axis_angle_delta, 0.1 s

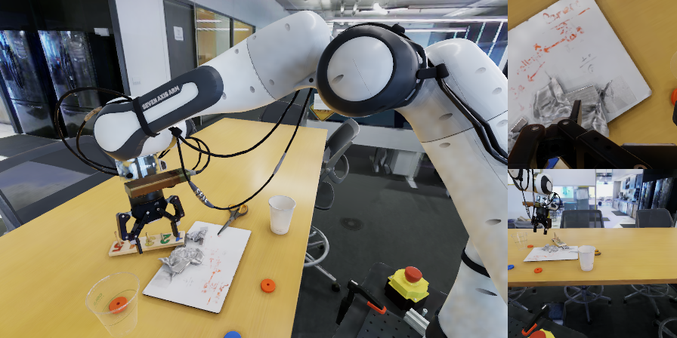R 591 245 114, -35 6 -94, 7 100 3, 87. Camera 115 451 547, 59 -68 -42, -74 -67 3

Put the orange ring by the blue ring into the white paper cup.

position: 1.3 4.0 -1.1; rotation: -0.19 0.73 -0.66 4.8; gripper: 8.8
